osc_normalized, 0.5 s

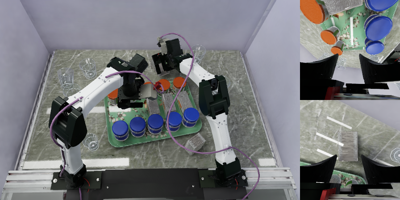R 576 -81 53, 64 31 -70, 43 -90 0, 86. L 306 108 153, 11 -10 -99, -99 3 -12, 72. Camera -180 23 962, 51 -2 -86, -2 -100 2

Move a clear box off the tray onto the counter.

[0.001, -0.009, -0.002, 0.000, 0.000, 0.000, -1.00, -0.330, -0.288, 0.067, -0.324, -0.106, 0.117, -0.65]
